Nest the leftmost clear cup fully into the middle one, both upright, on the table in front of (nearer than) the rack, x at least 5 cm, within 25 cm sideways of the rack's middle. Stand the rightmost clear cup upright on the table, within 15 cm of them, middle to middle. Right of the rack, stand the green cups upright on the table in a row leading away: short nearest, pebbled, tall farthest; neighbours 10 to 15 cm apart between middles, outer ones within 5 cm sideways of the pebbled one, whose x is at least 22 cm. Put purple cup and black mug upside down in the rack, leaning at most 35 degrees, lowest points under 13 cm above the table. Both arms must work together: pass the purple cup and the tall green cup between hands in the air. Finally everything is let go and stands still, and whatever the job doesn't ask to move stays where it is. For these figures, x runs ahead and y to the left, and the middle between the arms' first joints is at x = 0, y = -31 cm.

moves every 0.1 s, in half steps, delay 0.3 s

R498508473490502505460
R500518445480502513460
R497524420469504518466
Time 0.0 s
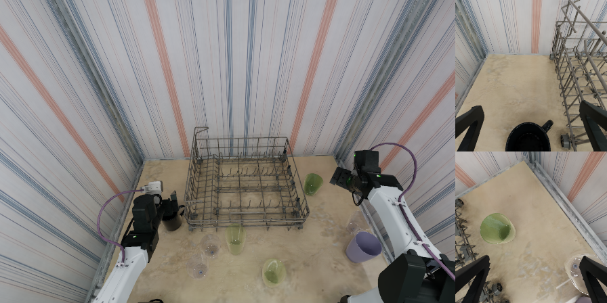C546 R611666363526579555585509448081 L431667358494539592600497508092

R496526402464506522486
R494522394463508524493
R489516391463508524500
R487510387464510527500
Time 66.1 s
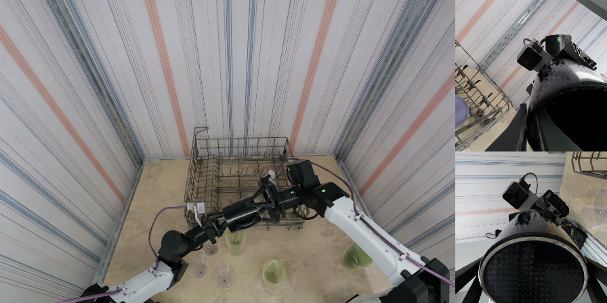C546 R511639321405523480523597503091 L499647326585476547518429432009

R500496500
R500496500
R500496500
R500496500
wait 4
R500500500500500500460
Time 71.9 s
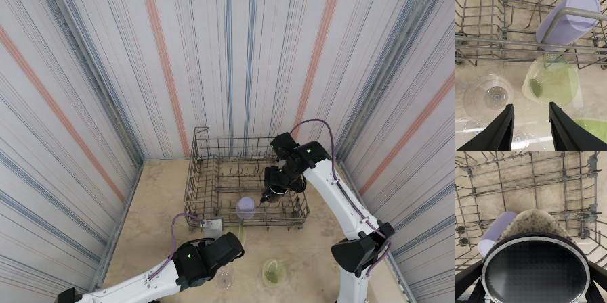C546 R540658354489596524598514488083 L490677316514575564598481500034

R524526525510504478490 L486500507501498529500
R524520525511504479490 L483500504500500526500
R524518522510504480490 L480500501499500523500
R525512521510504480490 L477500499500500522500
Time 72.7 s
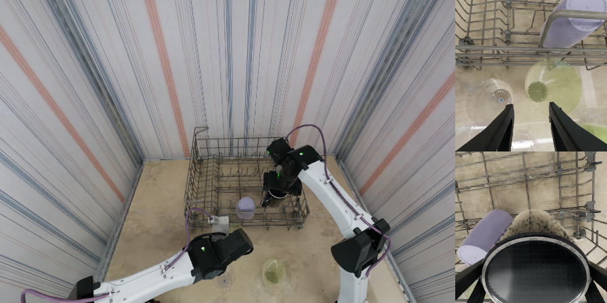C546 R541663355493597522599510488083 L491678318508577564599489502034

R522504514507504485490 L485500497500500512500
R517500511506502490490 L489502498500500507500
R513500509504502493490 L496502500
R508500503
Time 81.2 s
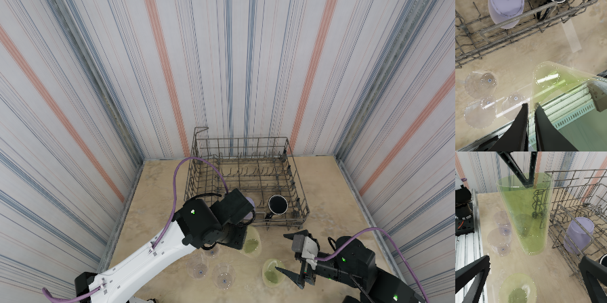C546 R531655298416537541539487591091 L501652309528592527591483462007

R482494510516496508500 L501506506
R489492510515498507500 L501506506
R491492506513498506500 L501506506
R491492506513498506500 L502506504
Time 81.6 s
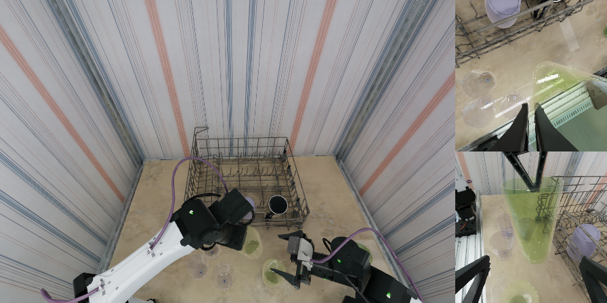C546 R528656298415535539536485592091 L501652309529592527591482462007

R492492505513498506500 L502506504
R492494505513498506500 L502504504
R495492504511498505500
R496488502509498504500
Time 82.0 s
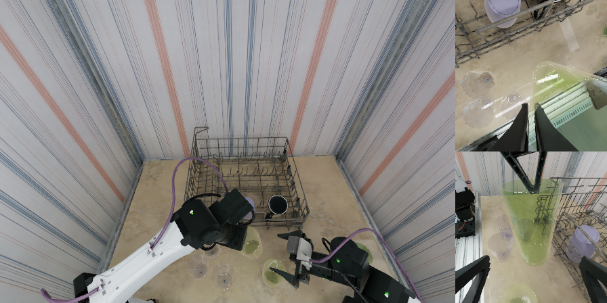C546 R528656298414534539536484592091 L501653309529592526591482462007

R499488502507498504500
R500492500
hold
hold
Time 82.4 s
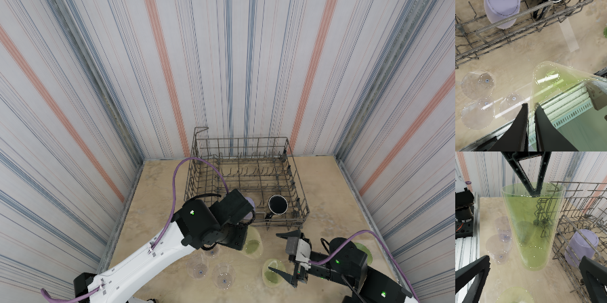C546 R527655299414531540535481592091 L501653309529592527591482462007

R502504501
R500504500
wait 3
R478510505497500493500
R457520511495502490500
R461516513497502491500
R462510523499506494500
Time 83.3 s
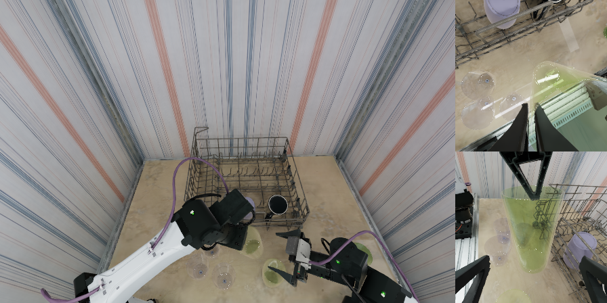C546 R525656299413532539534480592091 L501653309529592527591482462007

R467492529503510502500
R462486526506508506500
R470482521505506508500
R474486522503506507500
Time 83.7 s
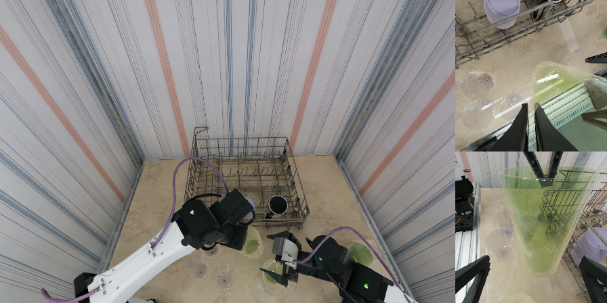C546 R520662300416539537532480593091 L501653309529592527591482462007

R476486518500506507500
R476486515500506507500
R477490514498506506500
R477490514500504504500
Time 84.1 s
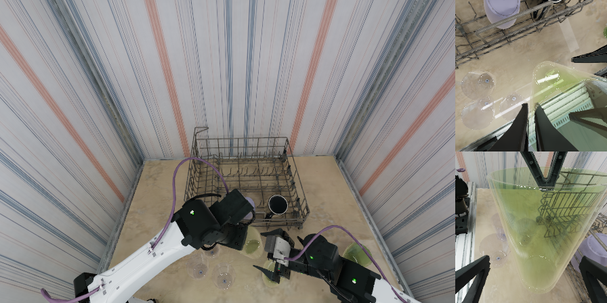C546 R516663303416538538532479592091 L501653309529592527591482462007

R479490515500504504500
R480490513500504504500
R485484509501504506500
R488482507500504507500
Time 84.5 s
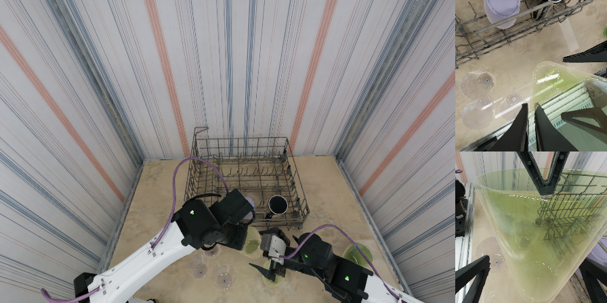C546 R513664304416538538532480592091 L501653309529592527591482462007

R491482506500504507500
R492484505500504504500
R494488506498504503500
R494490506498504503500
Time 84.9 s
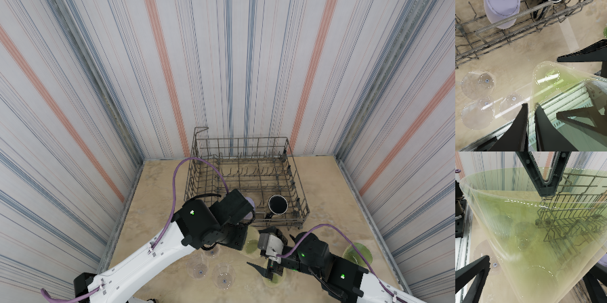C546 R512664305415537538532479592091 L501653309529592527591482462007

R495490504
R495488504
R496486502
R498488503
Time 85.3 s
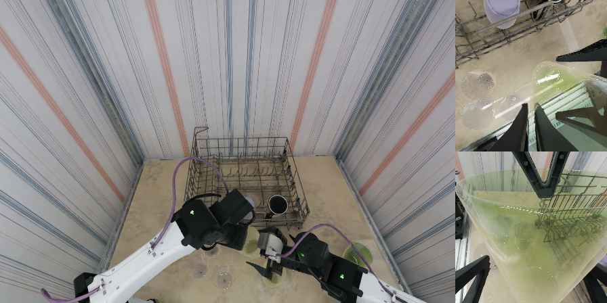C546 R512664305416537539533480592091 L501653309529592527591482462007

R499492502
hold
hold
hold
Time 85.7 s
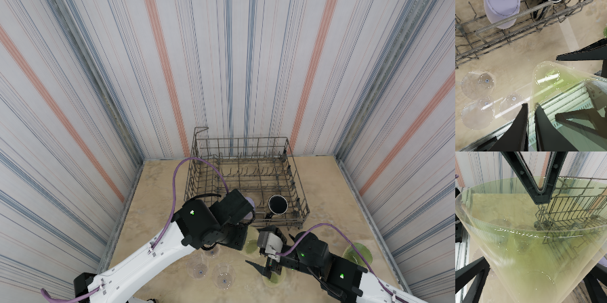C546 R511662305415536539534480592091 L501653309529592527591482462007

R500500500500500500460
R500500500500500500460
R500502500500500500460
R499500497500500500460
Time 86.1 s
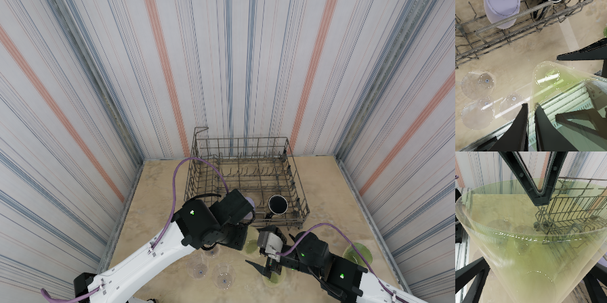C546 R512662306416536540535480592072 L501653309529592526591482461007

R499500497500500500460
hold
hold
hold
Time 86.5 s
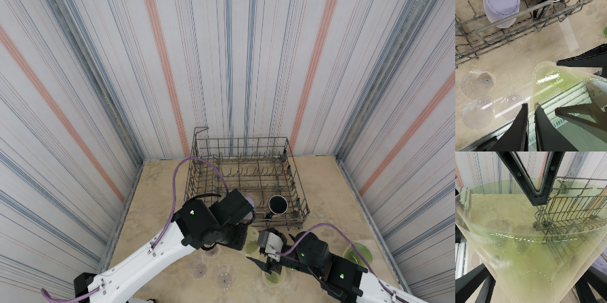C546 R512662306416536540535480591072 L501653309529592526590482461007

hold
L500500500500498500529
L500500500500498500529
L500500500500498500520
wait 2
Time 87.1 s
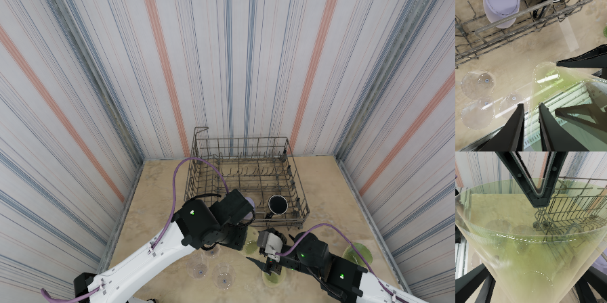C546 R511662305416536540535480592072 L502653309530592526590482461034

hold
hold
hold
L488474492
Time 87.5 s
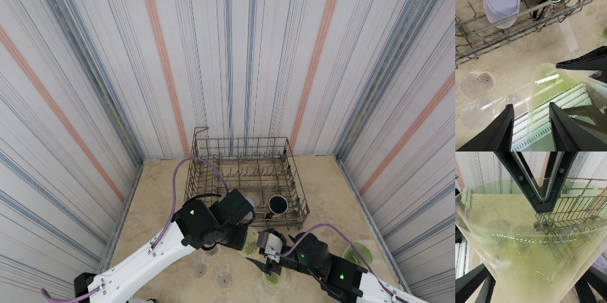C546 R511662305416536540535480592072 L502653309530592527591482462034

L481446485
L458432473501506503500
L435434461500510507500
R523490520502512504490 L416482453498518518500
R546480536505524508490 L406508450499526521500
R565470551508534510490 L406532454499528521500
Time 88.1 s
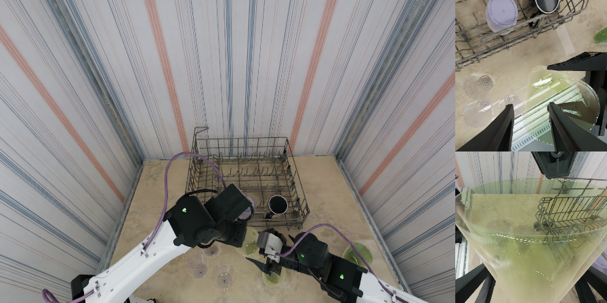C546 R511662305416536540535480592072 L500644308532590528590480461034

R574474555510538511490 L412550460498530522500
R574484555506540509490 L429562466496532521500
R574492555505540508490 L440566471497534519500
R574488555506542509490 L452564474497534515500
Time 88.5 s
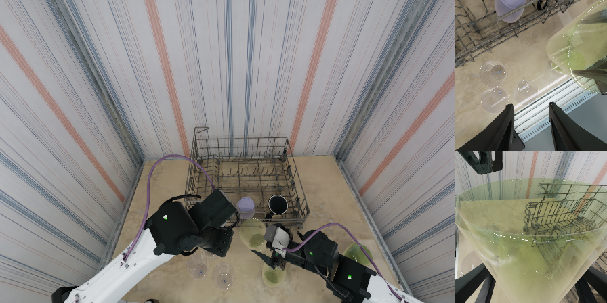C546 R520655312420527554550479584072 L487650302524594525587490451034

R577486554508542510490 L459560479501534510500
R577484554510542511490 L465560480500536507500
R576480556512544510490 L469560482501536506500
R575476557514544511490 L470562483501536506500
